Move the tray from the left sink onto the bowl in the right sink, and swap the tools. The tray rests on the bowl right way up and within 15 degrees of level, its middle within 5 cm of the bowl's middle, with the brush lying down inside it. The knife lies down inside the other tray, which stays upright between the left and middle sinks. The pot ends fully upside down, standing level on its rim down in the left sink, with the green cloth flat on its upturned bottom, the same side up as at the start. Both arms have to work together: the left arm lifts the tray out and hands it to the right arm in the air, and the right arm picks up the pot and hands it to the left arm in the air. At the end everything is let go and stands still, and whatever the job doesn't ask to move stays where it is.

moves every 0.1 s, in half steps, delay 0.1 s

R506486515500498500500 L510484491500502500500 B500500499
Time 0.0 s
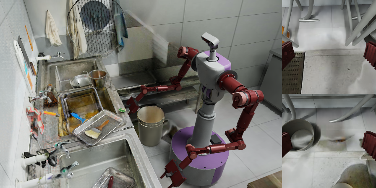C535 R462837650435572477466500594092e596787704 L545849469437575478468501595092e681787511 E500536

R517476525500494500500 L515462482498508499500
R523458544500490500500 L531440466498512499500
R533446558500488500500 L543424456499514502500
R536432574500486500500 L552410446499516502500
R540424581502484501500 L558402444498518499500
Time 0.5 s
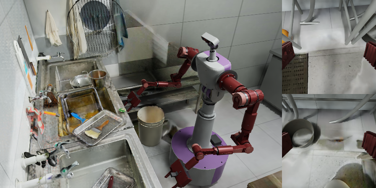C535 R466825661437572471459500591092e598785716 L553835461435575484476500597092e690784500 E500536

R540426586502484501500 L558402442498518499500
R539424583500484500500 L557400439497518501500
R538424585500486500500 L558402442498518499500
R538420585500486500500 L559400444500520500500
R540422586500484500500 L558398444500518500500
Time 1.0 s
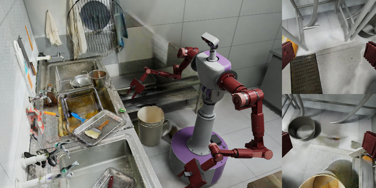C535 R476802684441572462446500584092e603776741 L570809445433574495492499600092e705771477 E500536

R539424583500484500500 L557400446499516497500
R538422581500486500500 L553396451498516499500
R536416580502486501500 L552394453498516499500
R537414572500486500500 L546392459499516497500
R535412569500488500500 L543388460499514496500
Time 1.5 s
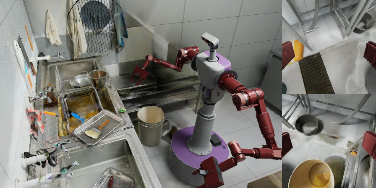C535 R485778705447571454435500576092e606762760 L585781431434575505506499600092e715753459 E500536

R530408565500488500500 L538384464498510495500
R529402563500488500500 L535380468498508495500
R527398550500490500500 L524378479498508495500
R525394545500492500500 L519372483496504492500
R519390530502494501500 L508370496497500490500
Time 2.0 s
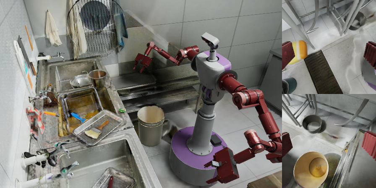C535 R494750721452571448427500568092e603748771 L594749423438578510514498599092e715734444 E500536

R517384519502494501500 L498366506496498492500
R512384502 L488372517494490492500
R506382489 L478376533495486490500
R503386473503502499500 L466392550497480490500
R503388461505504498500 L444382570496472492500e267552447
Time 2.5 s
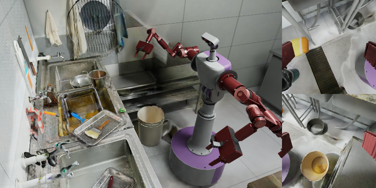C535 R497718723453571447425500566092e593728780 L592721429445583506506497600092e706706433 E500536

R500398445508508494500 L419390592494466494500e248514457
R499408430510512491500 L411414602493466495500e274470480
R499430411512514489500 L418454601494468498500
R495446397515516488500 L421474602496468499500
R496466387516518484500 L422484600497468497500
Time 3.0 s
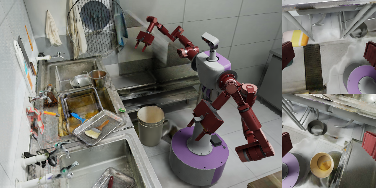C535 R498692705453577458434501575092e588685786 L571703454451587489474497596092e654707427 E500536

R495474384514520484500 L424486599499466496500
R494482399513516486500 L435486586499470496500
R494486413513514487500 L443488576497476497500
R495492439509510492500 L459492553496484499500e447448531
R496496461506504496500 L473494535498490499500e477454518
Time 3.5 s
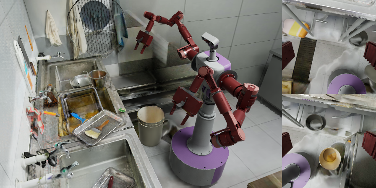C535 R497684678458587474448500585092e579644770 L554701477460589477448498585092e622695438 E500536

R496502482 L490494511498494499500
R497506497
R497506501
R497506501
R497506501
R497506501
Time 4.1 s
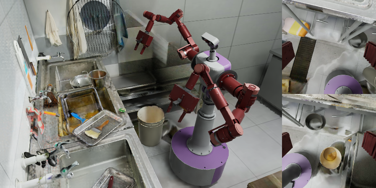C535 R497683674459588476449499586092e577639765 L551700480460588475444498583092e619690440 E500536

hold
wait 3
B505501500
B510502500
B515503500
B518504501
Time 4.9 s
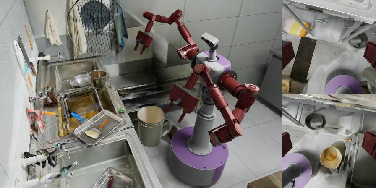C535 R496684674459588476449499586092e576639765 L550700479461588475444499583092e618690440 E500536

B519505501
B519505501
B519505501
B519505501
B519505501
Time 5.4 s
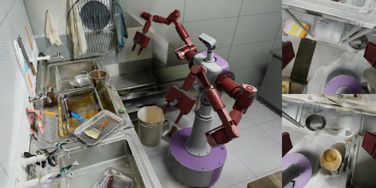C535 R491684670459588476449499586092e570639762 L545700476461588475444499583092e613690436 E500536

B519505501
B519506501
B519506501
B519506501
B519505501
